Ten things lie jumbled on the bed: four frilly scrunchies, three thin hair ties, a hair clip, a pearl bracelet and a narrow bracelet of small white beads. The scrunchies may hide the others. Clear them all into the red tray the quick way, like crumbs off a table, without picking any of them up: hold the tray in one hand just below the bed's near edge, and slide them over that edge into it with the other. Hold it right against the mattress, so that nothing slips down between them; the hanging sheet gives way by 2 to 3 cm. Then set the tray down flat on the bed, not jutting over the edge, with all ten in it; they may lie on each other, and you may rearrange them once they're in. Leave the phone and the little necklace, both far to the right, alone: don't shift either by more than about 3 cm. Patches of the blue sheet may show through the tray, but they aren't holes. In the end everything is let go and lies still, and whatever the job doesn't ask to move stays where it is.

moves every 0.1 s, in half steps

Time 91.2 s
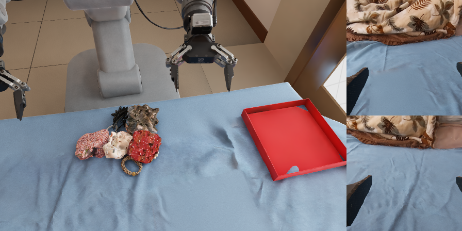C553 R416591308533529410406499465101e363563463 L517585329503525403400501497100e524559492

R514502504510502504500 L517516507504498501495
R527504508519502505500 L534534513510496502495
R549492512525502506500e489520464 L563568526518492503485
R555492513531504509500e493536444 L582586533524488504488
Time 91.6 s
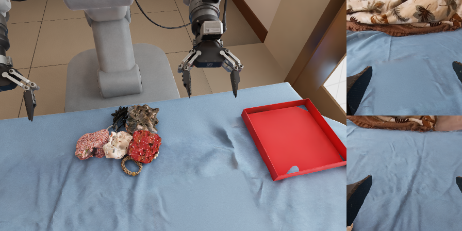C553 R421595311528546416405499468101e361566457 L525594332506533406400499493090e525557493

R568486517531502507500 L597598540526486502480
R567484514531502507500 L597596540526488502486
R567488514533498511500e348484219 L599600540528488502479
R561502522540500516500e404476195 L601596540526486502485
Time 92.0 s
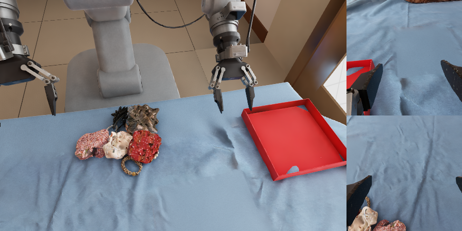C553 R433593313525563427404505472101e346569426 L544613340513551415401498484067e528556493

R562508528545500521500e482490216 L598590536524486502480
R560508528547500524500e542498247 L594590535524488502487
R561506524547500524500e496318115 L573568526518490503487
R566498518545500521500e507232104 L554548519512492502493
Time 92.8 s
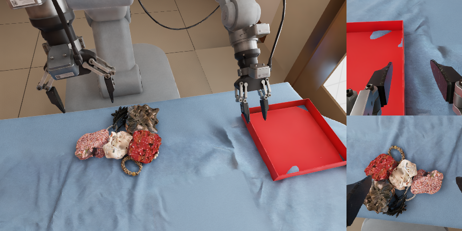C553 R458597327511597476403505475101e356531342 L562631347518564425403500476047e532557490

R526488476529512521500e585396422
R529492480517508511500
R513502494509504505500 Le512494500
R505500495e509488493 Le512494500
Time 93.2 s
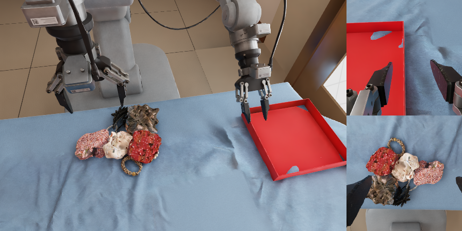C553 R462596325503599488402500479101e368519332 L563630346518564425403500476047e533557489

Re498488498
L498502502
hold
hold
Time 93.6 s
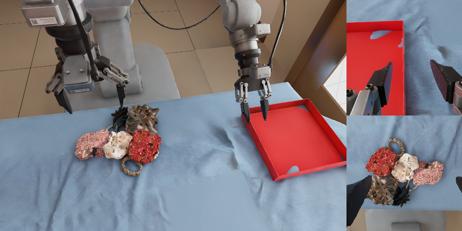C553 R462596325503599488402500479101e368518332 L562631347518564425403500476047e533557489

hold
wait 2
R513516496500500500494 L508520489500500500495
R526532492500500500494 L517540480500502500495
R547560487500500500483e551502486 L526558474500504500490
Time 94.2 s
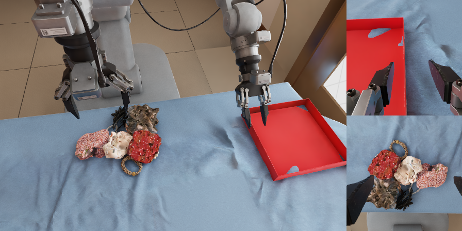C553 R466601324503599488402501480095e372520332 L564636344517564425403499477042e534559486

R560578481498500500486e567508486 L531564470500506498492
R565588474496500501477 L522562475502504498487
R568594476498500502484 L515554480502500500491
R566594480500500502478 L507546481500500500487
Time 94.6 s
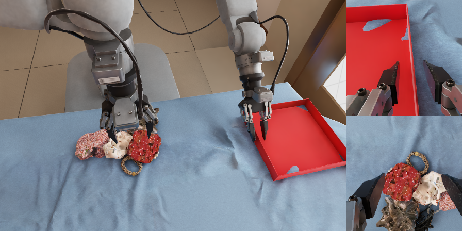C553 R479615320504599486402501479073e385524330 L568646340516564425402500479029e537563479

R562588479500500502486 L504544485500500500491
R545566483498502502486 L504526490500500500474
R530546489498502502492 L503508496500500500478
R513524492500500500495 L500500498500500500489
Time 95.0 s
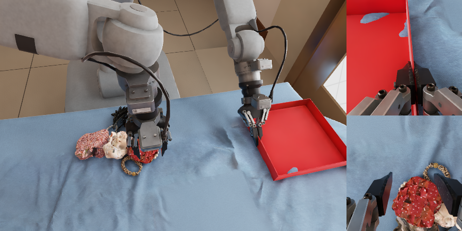C553 R489629316504599485402500480055e397530332 L568651338516564425402500479002e536565476

R504508499
L499472504
L498444510
L498424510
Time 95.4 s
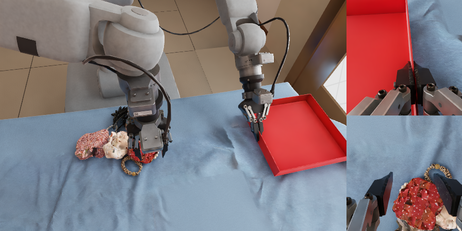C553 R489630316504599485402501480054e398531332 L568647340516565426402499479002e537563478

L499422508
L499452504
L500478498
L500494498
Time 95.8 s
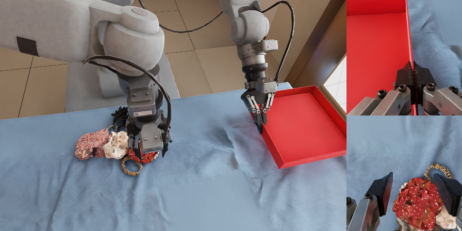C553 R489630316504599485402501479054e398531332 L568638341516565425402500479002e537560482

L501494496
L501496496
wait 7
L488500524500510500499
L478500549500518500499
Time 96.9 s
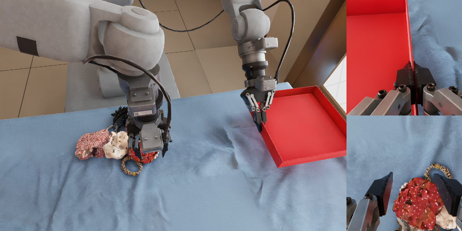C553 R489630316504599485402501479054e398531332 L566637343512563424401499484002e539556485

L463508595502532498499
L448508623502544498499
L447512644506548499499
L448514648506548499499
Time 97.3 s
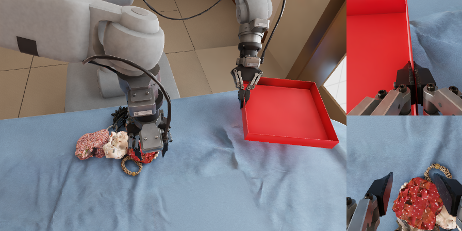C553 R489630316504599485402501479054e398531332 L554636365487562423401500516002e545538496

L450514648506548499499
L450516648506548499499
L451514646504550499499
L449512646504552499499
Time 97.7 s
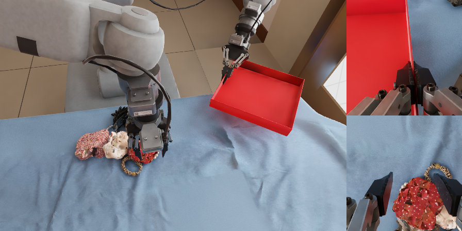C553 R489630316504599485402501479054e398531332 L542636392460563433414501552002e550524500

L449512634504554499499
L449512622504554499499
L455512594504540499499
L460512577504526501499
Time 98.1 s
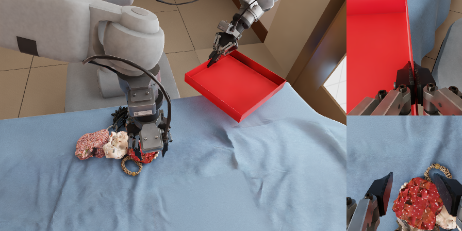C553 R489630316504599485402501479054e398531332 L532638413441564450436501577002e553517499

L440510586504526501499e474498522
L421514603504528501499e463498533
L400512598502530502499
L388514592502534502499
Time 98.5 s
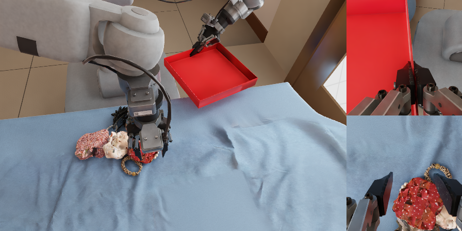C553 R489630316504599485402501479054e398531332 L518640430433565464452500588002e549517503

L378516582500538502499
L374518578500542502499
L370530544500528502499
L368544516500514502499
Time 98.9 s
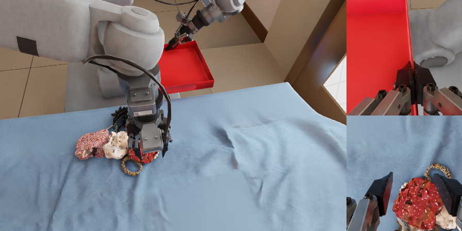C553 R489630316504599485402501479054e398531332 L491647445426566484479500598002e542523506

L365556493499504504499e462570496
L370564476e466578487
R501526494 L382562479
R502550486 L390558481
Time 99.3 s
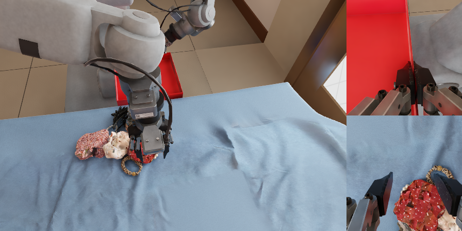C553 R490633315504599485402501479054e399532332 L466660441425565484480501598002e532537505

R499574484 L410542482
R499582478 L422526484e474540486
R497578483 L446512485e492524489
R494568487e514544525 L461502488
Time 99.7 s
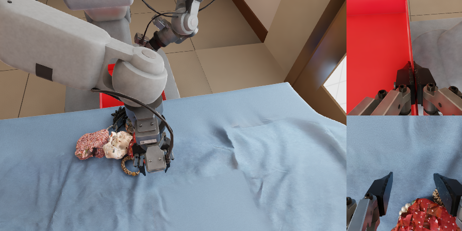C553 R491647312504599485402501478054e402538335 L453664437425565484479500598002e527545503

R492550501e504542523 L482500483
R495538517 L493498479
R497526522 L502500476
R495522521 L502500476
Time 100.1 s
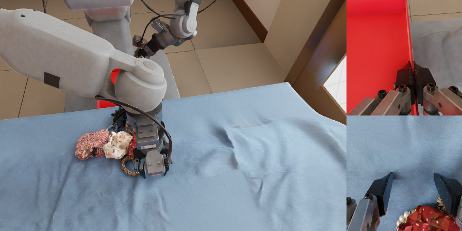C553 R491653313504599484402501479054e403543338 L452665434425565485480499598002e526547501

R493518519 L501498480
R489518519 L501498480
R489518517e495514509 L501498480
R489518517 L501498480
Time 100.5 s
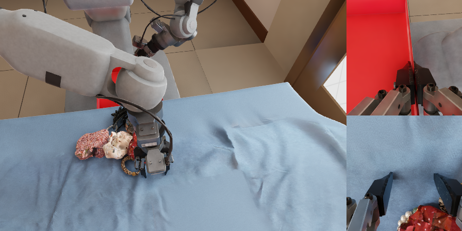C553 R491653314504598483402501479054e403544339 L452665434425565486481499598002e526547501

R489518517 L501498480
R487518516 L501498480
R487518516 L501498480
R487518516 L501498480
R487518516 L501498480
R487518516 L501498480
R487518516 L501498480
R487518516 L501498480
R487518516 L501498480
R487506518 L500498490
R486496522 L498498502
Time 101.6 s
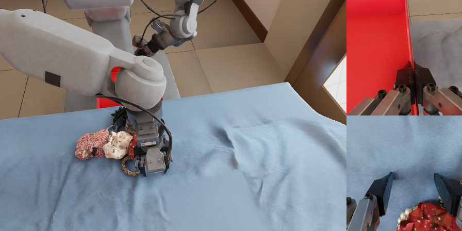C553 R490653315504599484402501479054e402545339 L452665434425565486480499598002e526547501

R479498541508502503500
R479498555512502504500
R480500576514500502500
R481498584514500502500e471526516
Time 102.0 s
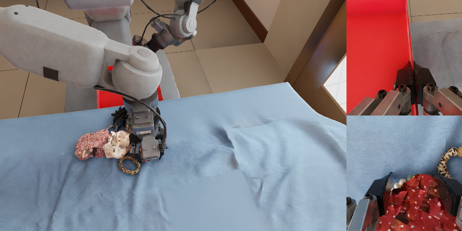C553 R486652327501600492402500480054e398546340 L452664434425564485480500598002e526547501

R478498592512500502500e471528518
R481498592510500500500
R480500592506498499500
R477502594
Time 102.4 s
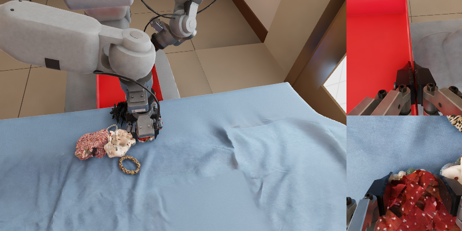C553 R482652343501600497402501480054e393550342 L452664434425564484480500598002e526547502

R475502593504498501500
R476502591 Le511500496
R475502583 Le511500494
R475502581504500501500
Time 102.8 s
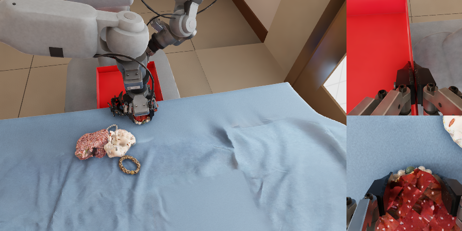C553 R478652360501600498402501480054e390554345 L452664434425564484479500598002e527547501

R478502574e497504504
R480502566e502500500
R480502564506498503500
R482502564510498504500
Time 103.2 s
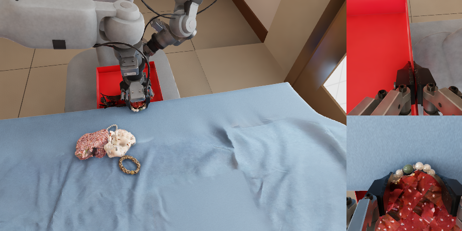C553 R473652375500600501402500480054e389555346 L452664434425564484479500598002e527547501

R482502566512500502500
R481502568514500502500
R480504566514500504500e500500500
R480506564514500504500e504498499
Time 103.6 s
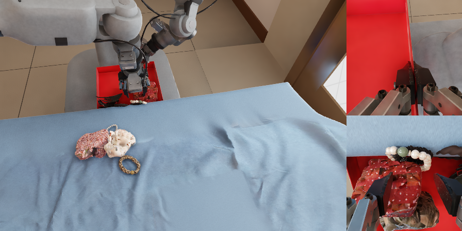C553 R470653387498600510402500480054e388557348 L452664434425564484479500598002e527547501

R482504560514498502500
R481504558516500502500
R486486538512500502500
R494468515508502501500
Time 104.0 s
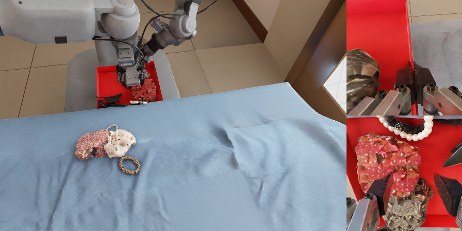C553 R467651398496598520402500479054e388557348 L452664434425564484479500598002e527547501

R502428490e503462468
R504398474e505446454
R510396447
R511410433
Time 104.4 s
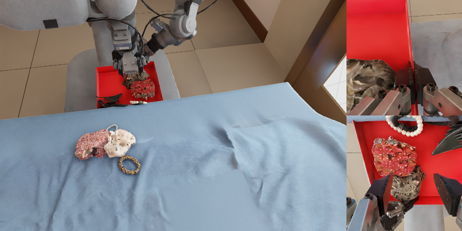C553 R467633393496598521402500480054e387548342 L452664434425564484479500598002e527547501

R510442398488500498500
R512466374481500495500 Le509500495
R507488363480502497500 Le511500496
R506500355480502497500e481448477
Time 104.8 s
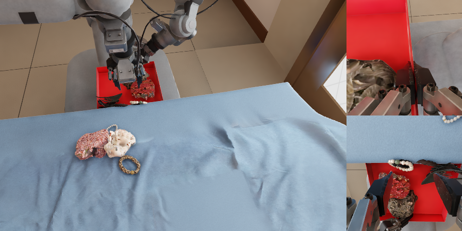C553 R470627369498599510402501478054e384539336 L452664434425564484479500598002e528547501

R506504355480502497500e483452479
R501506352480504497500
R503506355482504497500
R503504355482502497500
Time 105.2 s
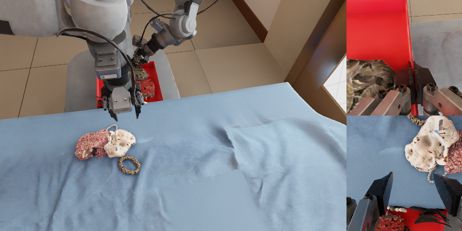C553 R471628340501600497402501478054e381532333 L452664434425564484479500598002e528547501

R504504357482502497500
R501504363484504498500
R500504395488504498500
R500502423490504498500
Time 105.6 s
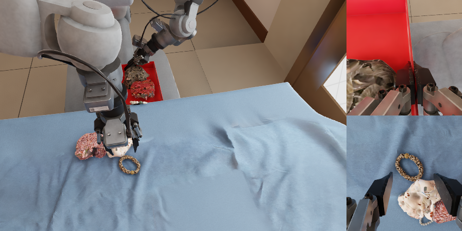C553 R472629317503599487402500479054e381529332 L452664434425564484479500598002e529547500

R500502464
R500500488
hold
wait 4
R508520485498488500490 L500500502
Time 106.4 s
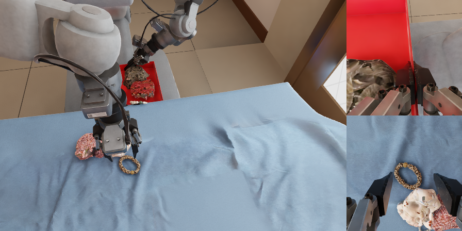C553 R473629314504599485403501478053e382529332 L452664434425564484479500598002e528547500

R516542472498478500490 L497500506
R513554470498474502486 L473500502
R511558471496472499491 L448498496
R505560483498484500495 L423492488
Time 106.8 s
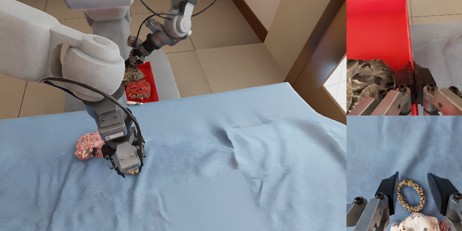C553 R477639308508598484408501460039e385531332 L446665434426565484479500598002e525548501

R497560491 L413492484
R495560507 L419492485
R487560516 L431492489
R478540537504500503500 L462494494
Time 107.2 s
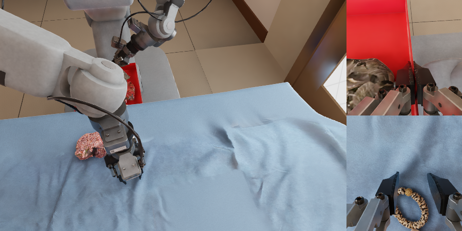C553 R475650310507598484409500459039e387535334 L432664431425564484479500598002e518552501

R474518551507500505500 L484494498
R469502568511500506500 L498500498
R463500583515500506500e464516513 L501500496
R457500591515500504500e457520518
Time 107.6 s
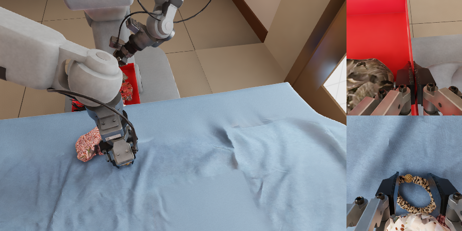C553 R468651323503600492408499460039e382537336 L431664430425564484479500598002e517553500

R461500593514500504500
R461498591508500503500
R463498593506498501500
R459502595
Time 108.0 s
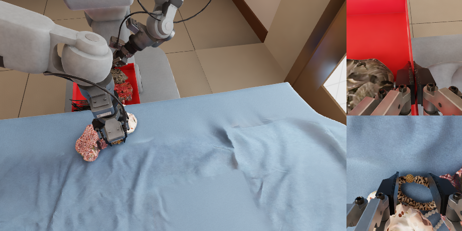C553 R460651340501600497408500460039e374540339 L431664430425564484479500598002e517553500

R461502593e457526528
R467502594504498501500e465528527
R475502593506500501500
R479502582
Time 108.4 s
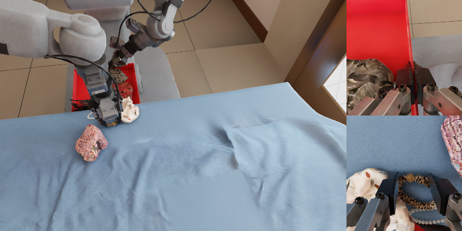C553 R454651357501600498408500460039e369544343 L431664430425564484479500598002e517553500

R477504579
R478504577506498501500
R480502576510498504500
R479502568510506504500
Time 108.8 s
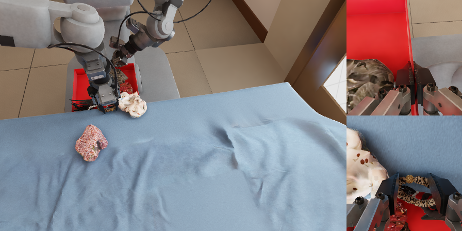C553 R451652371499600502408500461039e367547346 L431664430425564485480500598002e517553500

R481502570512514504500
R479502572514518504500
R483502570514522504500
R484500564514520504500e495510509
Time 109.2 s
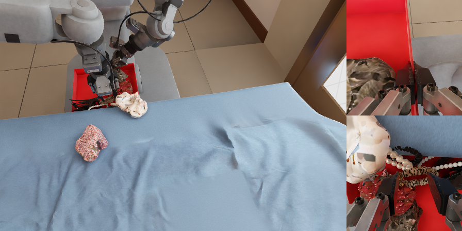C553 R447652384498599511404500474039e365550349 L431664430425564485480500598002e517553500

R484496560514516504500e495504505
R492468527508508503500
R497442504506504501500
R506408475
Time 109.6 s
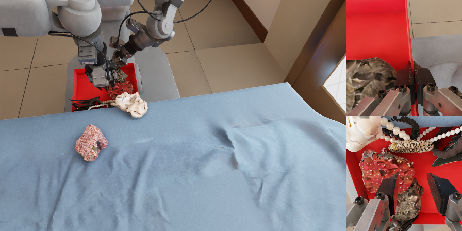C553 R445645389496598517402500480039e364548348 L431664430425564485480500598002e517553500

R506388460e492436458
R507404430494500497500e488424458
R499430401490498496500
R489464375488500498508
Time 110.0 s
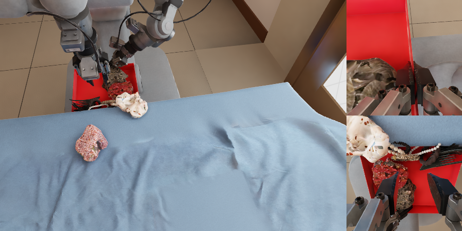C553 R445628375497599514402500479040e360536342 L431664430425564485480500598002e517553500

R488486358484502498508
R485502352482502497510
R483506352484502498506
R482506355486504498507
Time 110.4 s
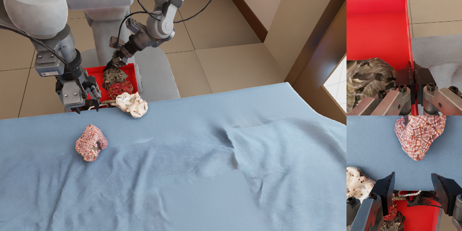C553 R443628346500600504402501478050e354528341 L431664430425564485480500598002e517553500

R482504355486504498505
R485502388488502498505
R488502419492502499500
R494502463
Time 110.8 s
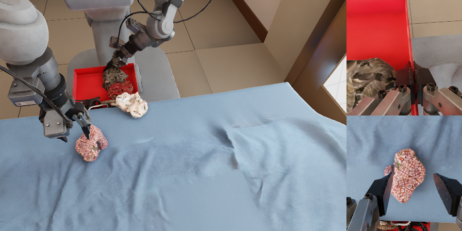C553 R441629327501600497402501479054e353525341 L431664430425564485480500598002e517553500

R496500485
hold
hold
R510506477496500499496
R523514455494500499500
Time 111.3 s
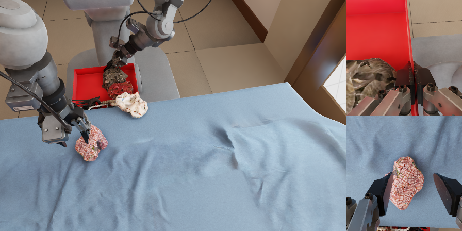C553 R442629323501600495402500479053e354525341 L431664430425564485480500598002e517553500

R526542453494500499492
R521566459494502499494
R502586484
R496592499
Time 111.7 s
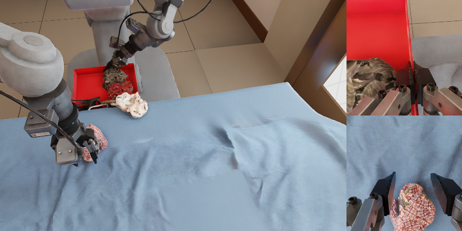C553 R446642316503600492402501479047e360531340 L431664430425564485480500598002e517553500

R491570521
R488546535e499536518
R491522559508500501500e487528520
R487508583512500502500
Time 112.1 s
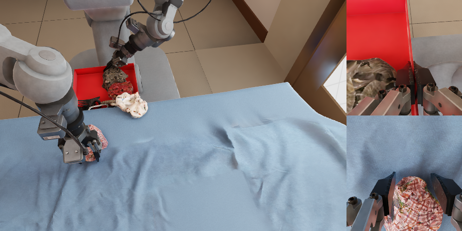C553 R444650324501600495402500480047e360537343 L431664430425564485480500598002e517553500

R490500590508500501500
R489502597
R488506603
R488504603506498501500e479528531
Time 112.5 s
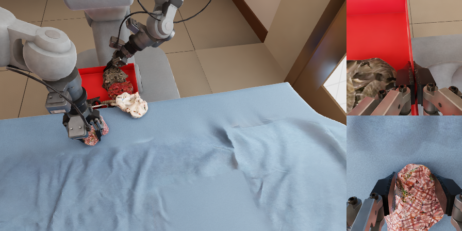C553 R441651342501600497402500480047e356539346 L431664430425564485480500598002e517553500

R491504598506498501500e481530529
R494502590
R491502584
R489504581504498501500
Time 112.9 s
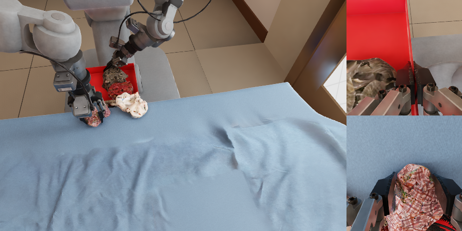C553 R440651359501600498402500480047e354544351 L431664430425564485480500598002e517553500

R490504577508498501500
R492504576510500502500
R493502572512500502500
R492502576512498502500
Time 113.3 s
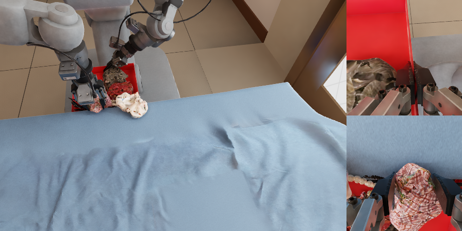C553 R438652373500600505402501480047e353547353 L431664430425564485480500598002e517553500

R495502572514500504500
R494502574515500504500
R498498562514500502500
R495494556512500502500
